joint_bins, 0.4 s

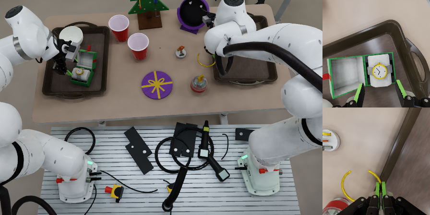R joints 9 -9 11 -139 3 135 0, 451 -251 67, 1 0 -100, 33 -95 0, 6. L joints -24 -19 29 -145 -8 122 116, 408 398 93, -7 -23 -97, -96 29 0, 64. Camera -223 25 1105, 38 -1 -93, -6 -100 -1

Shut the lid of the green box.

134 140 140 143 123 125 159 0 122 153 115 166 138 100 104 133
